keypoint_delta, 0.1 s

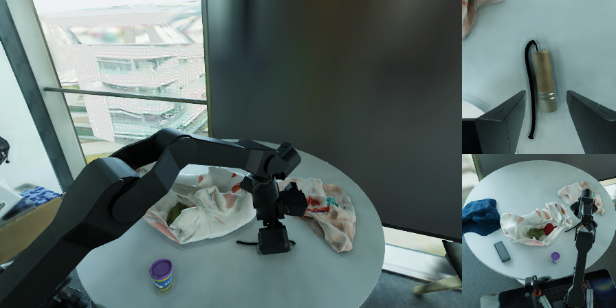R 106 431 422, 25 95 16, -3 18 -98, 39. Camera 513, 0 45 89, 100 0 0

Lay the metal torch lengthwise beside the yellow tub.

R507521500498496512501500502
